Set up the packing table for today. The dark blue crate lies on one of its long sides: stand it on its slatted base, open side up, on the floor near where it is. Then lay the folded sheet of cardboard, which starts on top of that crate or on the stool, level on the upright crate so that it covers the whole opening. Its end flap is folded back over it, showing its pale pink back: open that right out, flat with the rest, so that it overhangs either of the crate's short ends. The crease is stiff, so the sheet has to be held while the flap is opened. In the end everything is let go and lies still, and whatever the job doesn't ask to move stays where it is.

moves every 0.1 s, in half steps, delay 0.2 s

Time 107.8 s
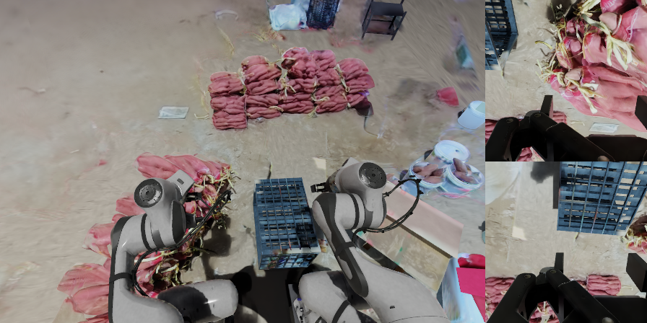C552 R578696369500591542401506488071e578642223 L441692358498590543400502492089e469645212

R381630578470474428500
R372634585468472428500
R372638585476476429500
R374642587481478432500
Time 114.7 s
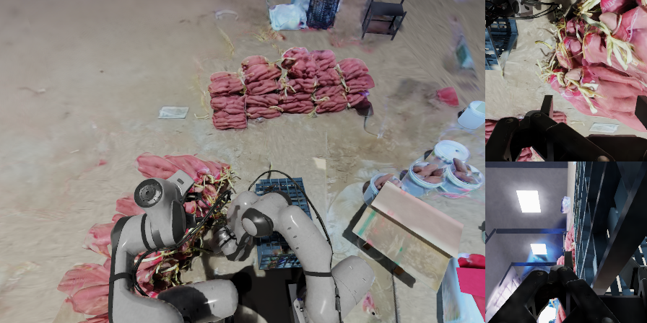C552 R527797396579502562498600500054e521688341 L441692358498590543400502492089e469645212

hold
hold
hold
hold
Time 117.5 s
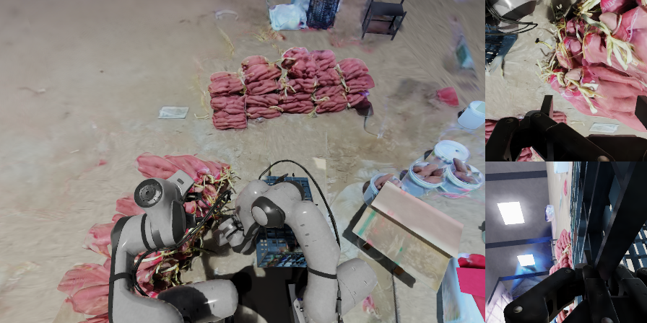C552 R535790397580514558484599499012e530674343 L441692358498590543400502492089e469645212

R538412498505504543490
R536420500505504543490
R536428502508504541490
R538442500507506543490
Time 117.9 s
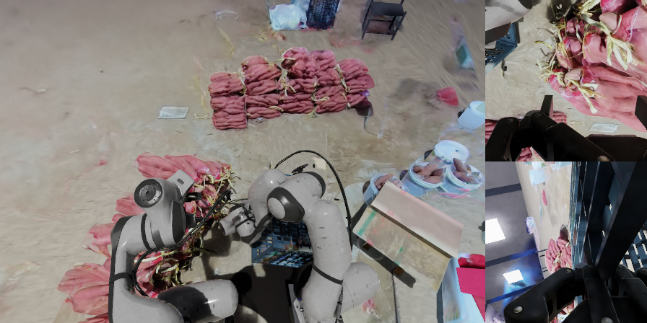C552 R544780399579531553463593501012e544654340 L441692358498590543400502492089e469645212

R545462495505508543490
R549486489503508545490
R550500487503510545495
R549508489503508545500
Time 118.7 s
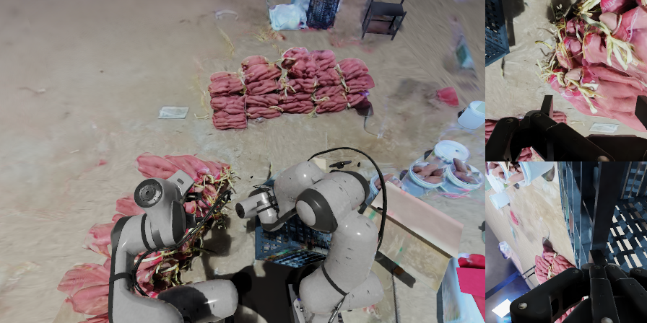C552 R557768402568554550433573511000e561633325 L441692358498590543400502492089e469645212

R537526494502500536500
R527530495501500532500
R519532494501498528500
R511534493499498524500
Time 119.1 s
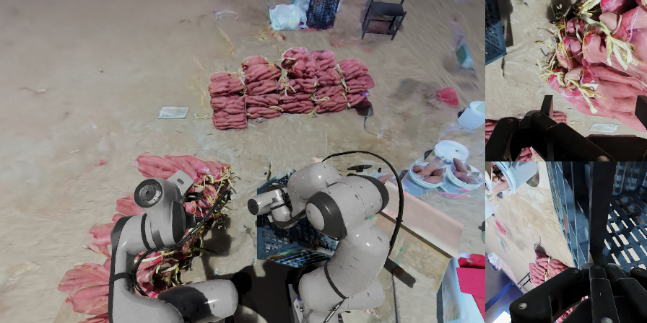C552 R563767403560562551423562514001e566628318 L441692358498590543400502492089e469645212

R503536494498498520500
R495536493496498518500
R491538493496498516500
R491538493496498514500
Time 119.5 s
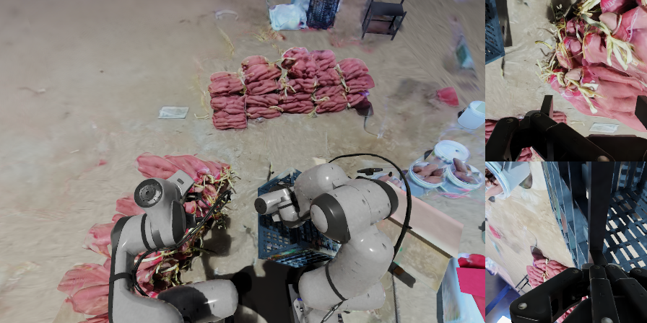C552 R567766403556565551420557516001e568626315 L441692358498590543400502492089e469645212

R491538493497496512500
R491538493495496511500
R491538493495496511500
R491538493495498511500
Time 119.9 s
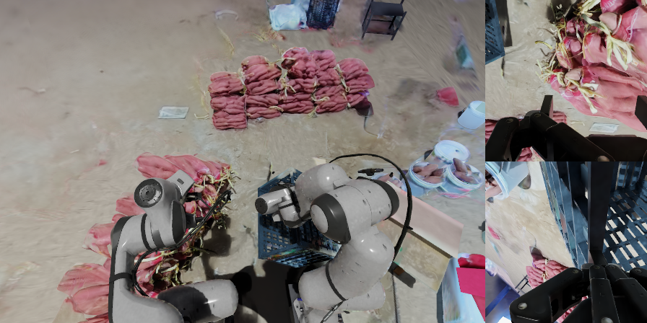C552 R566766403556565552419557516001e568626315 L441692358498590543400502492089e469645212

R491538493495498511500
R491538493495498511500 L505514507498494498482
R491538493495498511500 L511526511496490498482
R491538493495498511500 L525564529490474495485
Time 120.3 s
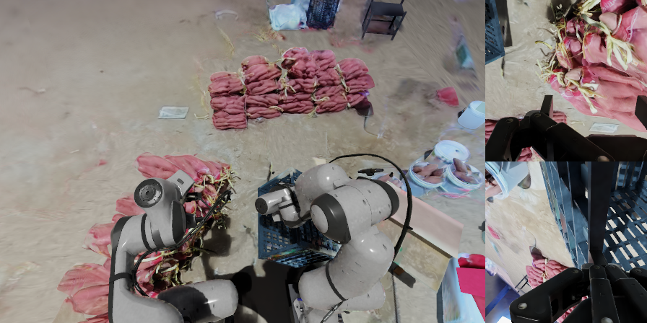C552 R566766403556565552419557516001e568626315 L441692358498590543400502492087e469644213

R491538493495498511500 L537596546485462490500
R491538493495498511500 L551634564481448488500
R491538493495498511500 L556660577475438485500
R491538493495498511500 L560676581476438483500
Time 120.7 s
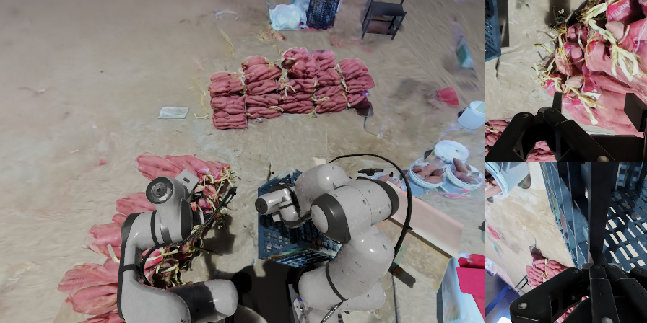C552 R566766403556565552419557516001e568626315 L444698360496592540401503484070e469642215

R491538493495498511500 L561682583476440481500
R491538493495498511500 L568682580481450476500
R491538493495498511500 L574680576487460470500
R491538493495498511500 L581672571496472467500
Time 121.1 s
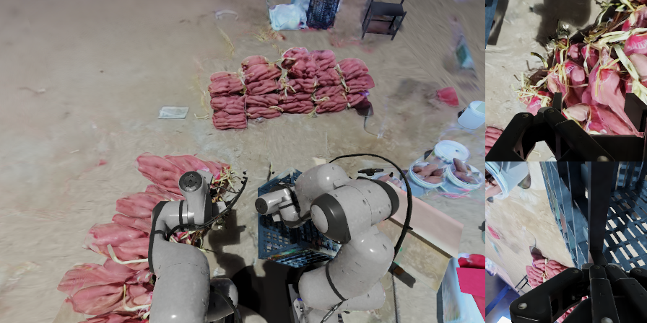C552 R566766403556565552419557516001e568626315 L454725370493596527412507453070e472626240

R491538493495498511500 L585668566500482466500
R491538493495498511500 L581644553503492468500
R491538493495498511500 L570620542507500475500
R491538493495498511500 L548588535508502483500
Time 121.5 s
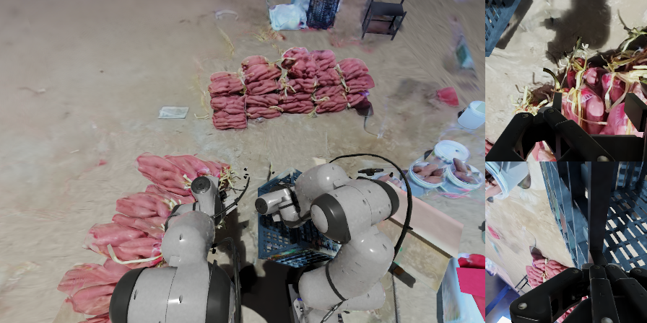C552 R566766403556565552419557516001e568626315 L466750377505597524421519441070e468619268

R491538493495498511500 L533566530507504489500
R491538493495498511500 L529550527509506491500
R491538493495498511500 L527544527511508491500
R491538493495498511500 L527544527511508491500
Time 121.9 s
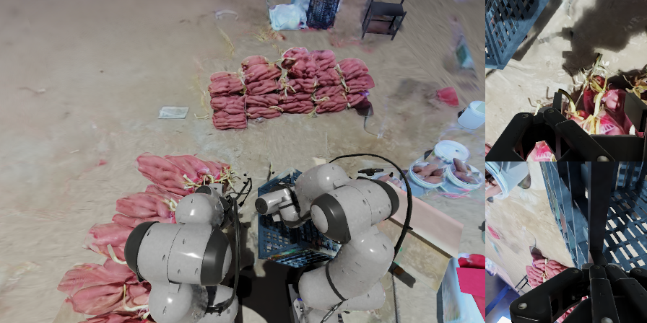C552 R566766403556565552419557516001e568626315 L473763379515595526424528441070e466620287

R491538493495498511500 L529548525511510491500
R491538493495498511500 L535554526511510491500
R491538493495498511500 L542560525513512489500
R491538493495498511500 L552570526516516484500
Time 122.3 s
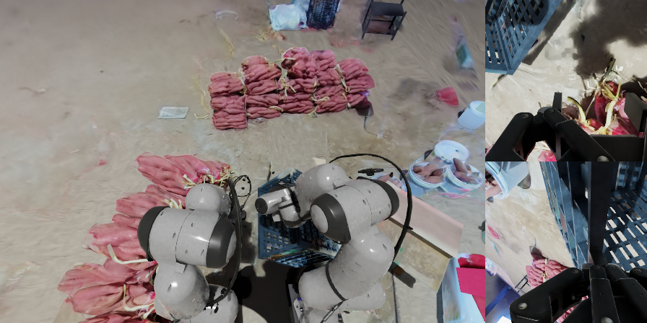C552 R566766403556565552419557516001e568626315 L477771381522593530425536445070e469623298

R491538493495498511500 L555578528518518480500
R491538493495498511500 L565600531525524475500
R491538493495498511500 L573620534531528471500
R491538493495498511500 L583644533536532468500
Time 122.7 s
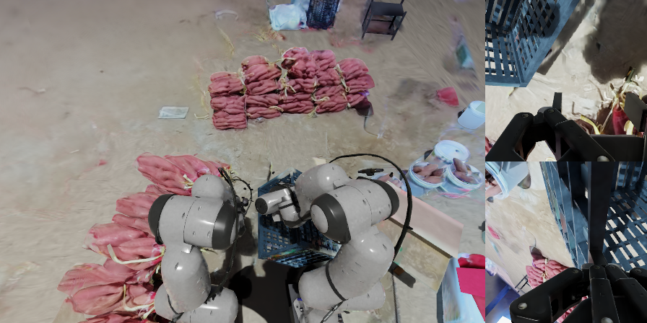C552 R566766403556565552419557516001e568626315 L484779381530589534424544452070e470627308

R491538493495498511500 L591660532538534466500
R491538493495498511500 L593664530536532468500
R491538493495498511500 L591664530535530470500
R491538493495498511500 L585652531531524473500
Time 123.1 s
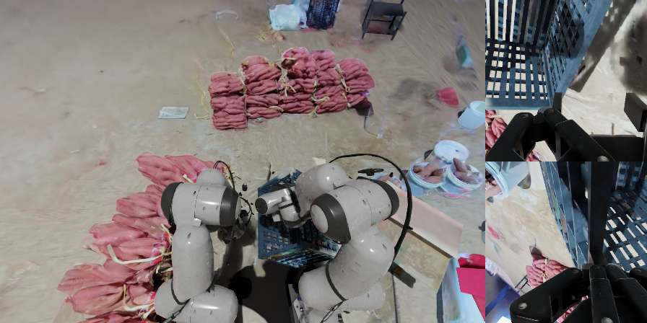C552 R566766403556565552419557516001e568626315 L497795383552575541428564472070e471638325

R491538493495498511500 L581638533529520477500
R491538493495498511500 L575618536522514482500
R491538493495498511500 L573602536518510486500
R491538493495498511500 L571582536513506491500
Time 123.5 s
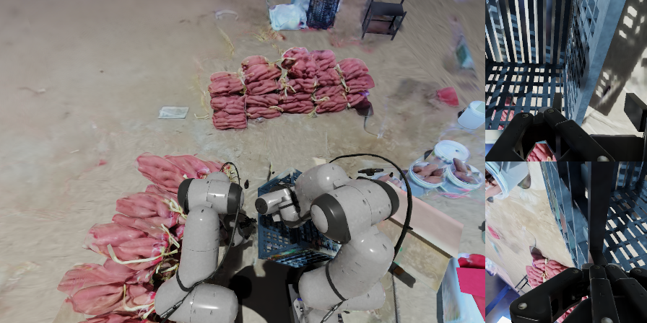C552 R566766403556565552419557516001e568626315 L512819385569559542438578494070e473663344

R491538493495498511500 L567566533511504495500
R491538493495498511500 L559550529506502497500
R491538493495498511500 L552540526
R491538493495498511500 L538528520
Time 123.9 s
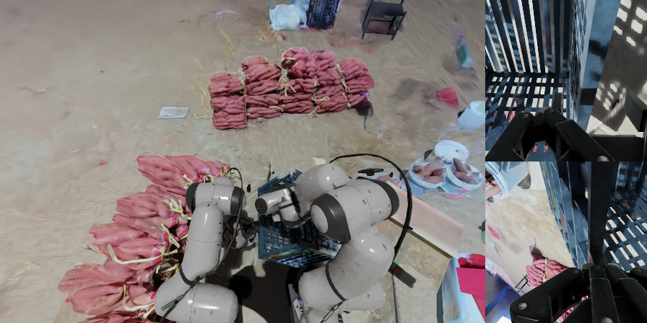C552 R566766403556565552419557516001e568626315 L521831388574553542441581500070e475679350

R491538493495498511500 L526520517
R491538493495498511500 L515512512
R491538493495498511500 L509508509
R491538493495498511500 L507504507
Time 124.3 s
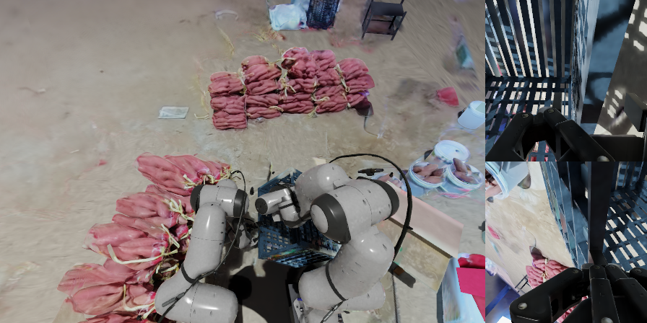C552 R566766403556565552419557516001e568626315 L526835390575552541442582502070e477684351

R491538493495498511500 L505502507
R491538493495498511500 L505500507
R491538493495498511500 L505500507
R491538493495498511500 L506500505
R491538493495498511500 L506502503
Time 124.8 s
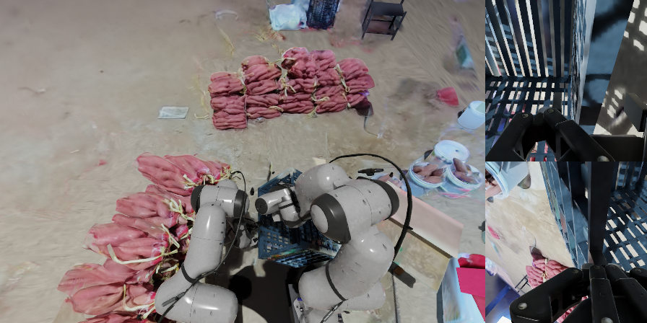C552 R566766403556565552419557516001e568626315 L526836391575552542442582502070e477685351

R491538493495498511500
R491538493495498511500
R491538493495498511500
R491538493495498511500
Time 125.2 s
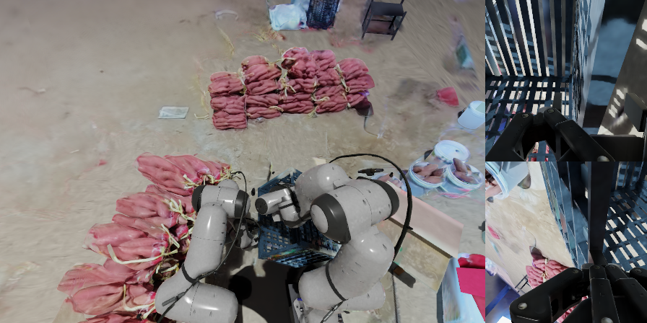C552 R566766403556565552419557516001e568626315 L527836391574552542442582502070e478685351

R491538493495498511500
R491538493495498511500
R491538493495498511500
R491538493495498511500 L502494500500498500460
R491538493495498511500 L504490498500498500460
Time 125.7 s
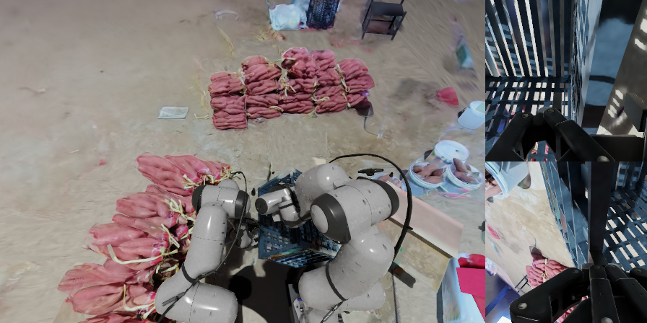C552 R566766403556565552419557516001e568626315 L527836391574552542442581502070e478685351

R491536493495498511500 L504490498500500500460
R491536493495498511500 L504490498500500500460
R491536493495498511500 L502492498500500500460
R491536493495498511500 L502492498500500500464
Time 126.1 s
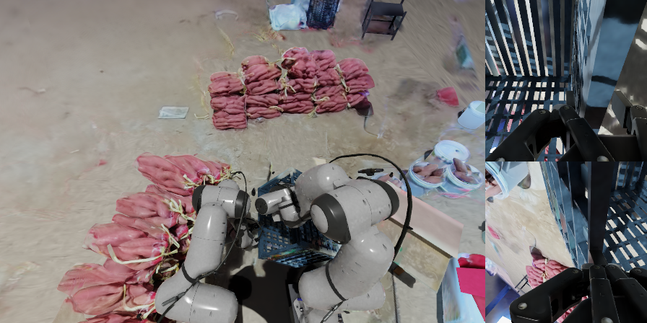C552 R566766403556565552419557516001e568626315 L527836391574552543442581502041e478685351

R493536493495498511500 L500492498500500500475
R499534494495498510500 L496494498500500502485
R501534492495498510500 L494496497500500502488
R501534492495500510500 L494496497500500502488
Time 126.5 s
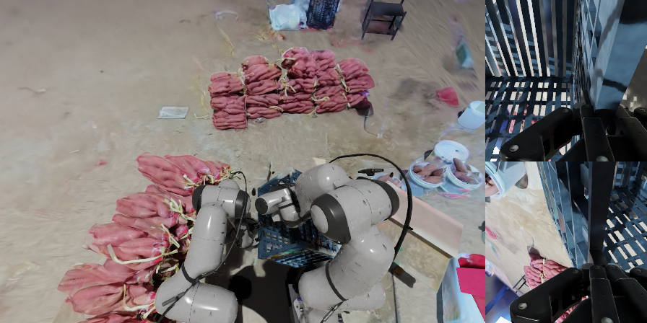C552 R565766403554566552418556515001e568626315 L528836391574552543442582502012e478685351

R501534492495500510500 L494496497500500502488
R501532492495500510500 L494496497
R501532492495500510500 L494496497
R501532492495500510500 L494496497
R501528494495500508500 L494496497
R503522494497500506500 L494496497
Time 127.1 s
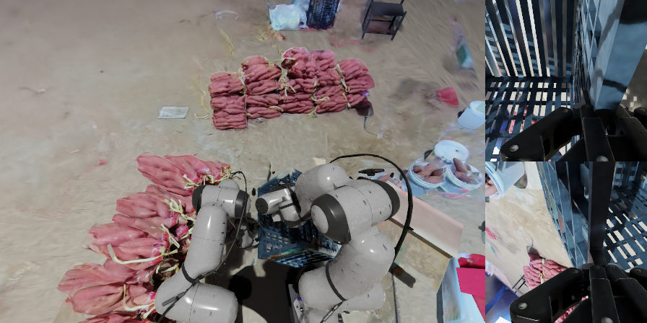C552 R565766403554566552418555515001e569626315 L528836391574552543442581502012e478685351

R504502496498500502500 L494496497
R508482499500502498500 L494496497
R514456498 L494496497
R521430496500502496500 L494496497
R523414494 L494496497
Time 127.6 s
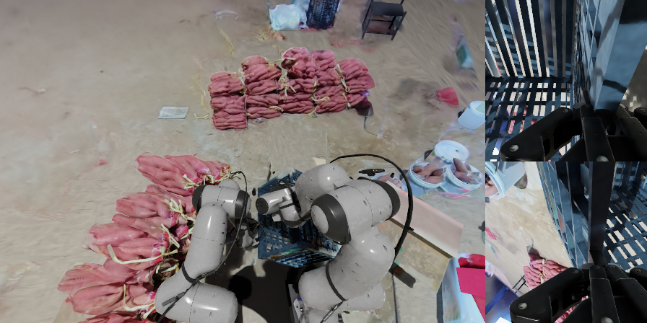C552 R566766403554566552418555515001e569626314 L528836391574552543441581502012e479684351

R519410492 L496494502
R511428489 L498492504
R505446487 L497492506
R501468488 L497492506
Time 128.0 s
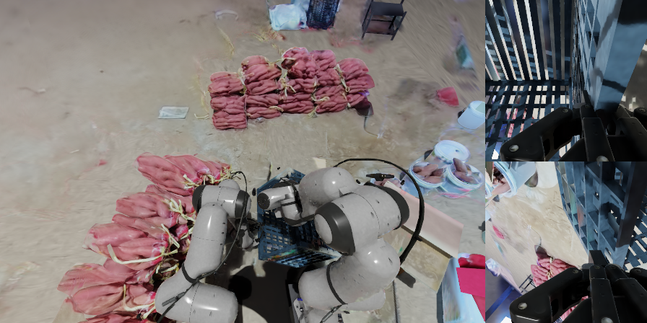C552 R570757404557564551420557517001e569623307 L528836390574553542441581502012e479684351

R497484490 L497492506
R495492493 L497492506
R492496495 L499492506
R492496497 L499492506
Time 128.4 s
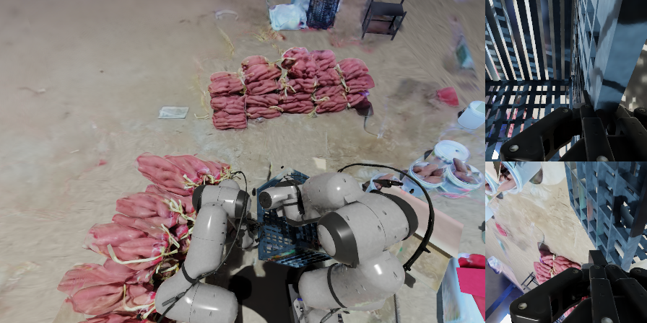C552 R571752403557564552420558518001e569621301 L528836390574553542441581502012e479684351

R492496497 L499492506
R494494497 L499494506
R496494498 L499494506
R498496498 L501494506
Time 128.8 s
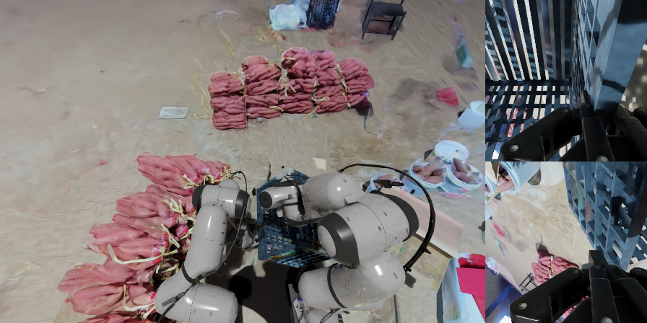C552 R571752402556565552420557517001e569621300 L528836390573553542441581502012e479684351

L501494506
L502496504
L502496504
L502496502
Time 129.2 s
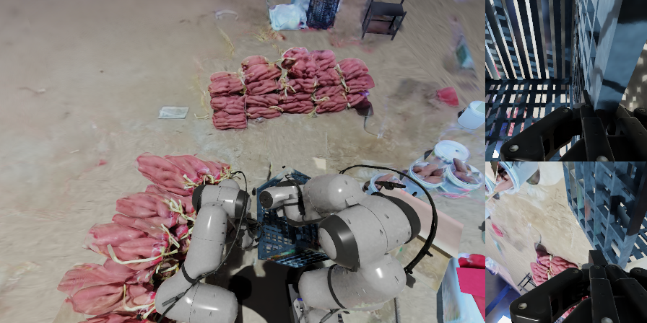C552 R570751402556565552419556516001e569621299 L527836391573553542441580502012e479684351

L502498502
hold
hold
hold
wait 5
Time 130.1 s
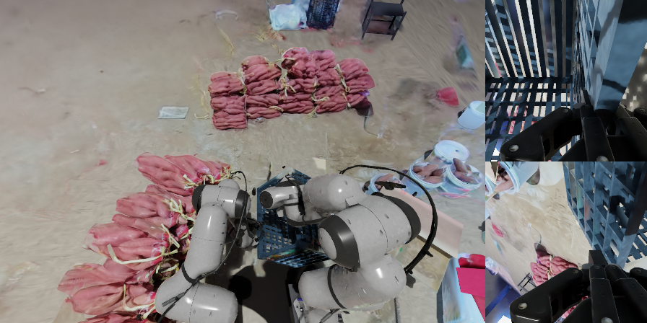C552 R570751402556565552419557516001e569621299 L527835391574553543441581502012e478684351

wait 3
R511504509498504504540
R524506517495506510540
R558512539485516523540
R590516558478524534540
R620518579471530543539
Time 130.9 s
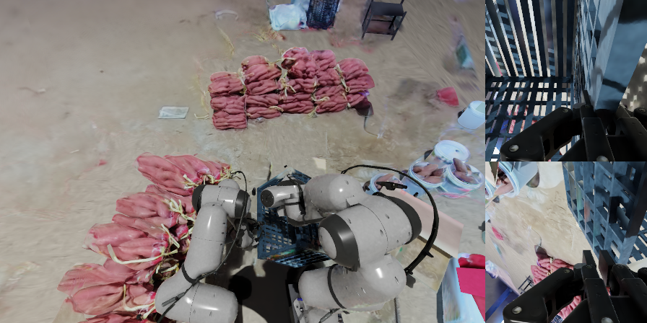C552 R572751402555567550418555517019e570621299 L527835391574552543441581502012e478684351

R635524591471534549529
R633530591471532549519
R623536586473530547509
R619546569476532550500
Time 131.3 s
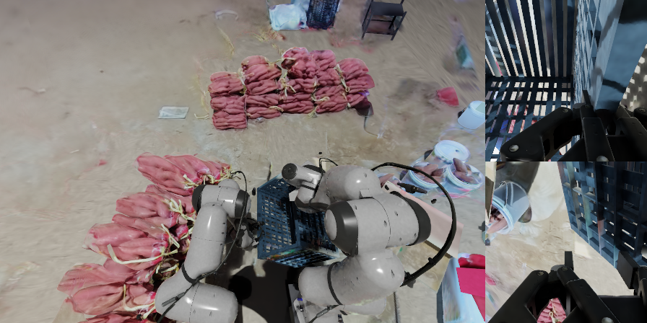C552 R589752410545584530411539525058e576622304 L527835391574552543441581502012e478684351

R617552555480536554500
R622558523488540557500
R625564496492544559500
R617568456500548558500
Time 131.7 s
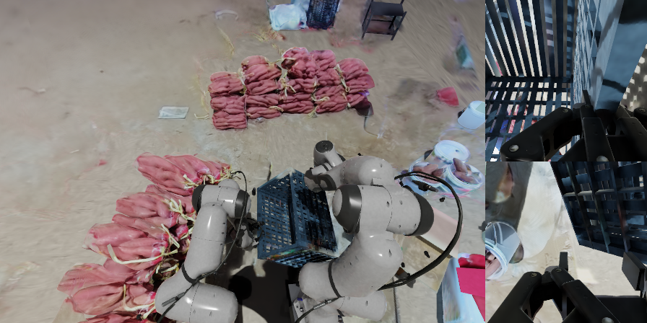C552 R609755419524596514410517540063e585626314 L527835391574552543441581502012e478684351

R606570429506550559500
R591570403514550556500
R579570386520550553500
R567570368525550547500
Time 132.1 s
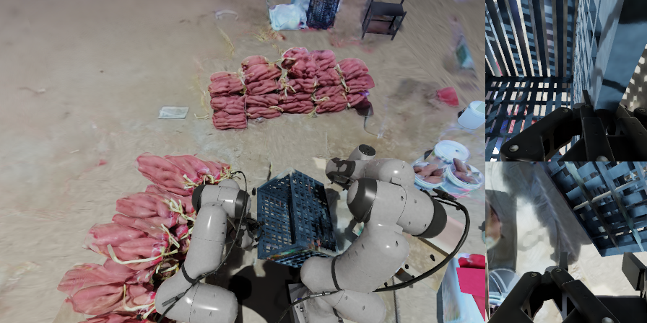C552 R629764412496599512423489562063e597630316 L527835391574552543441581502012e478684351

R558568357527550543500
R552568351530550539500
R553566349532552538500
R555568349537554534500
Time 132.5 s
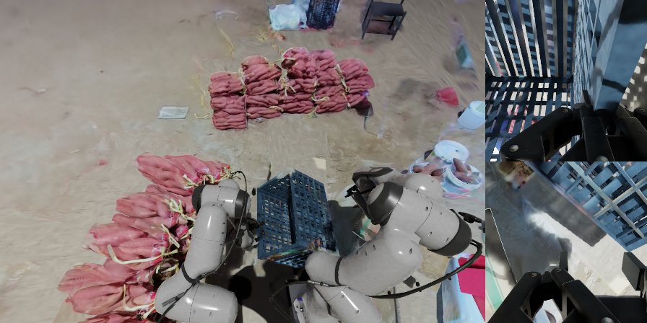C552 R643774393476592530449462577063e608631309 L527835391574552543442581502012e478684351

R556568353541554531500
R553566363547554527500
R554564373552556524500
R557560385557558514500
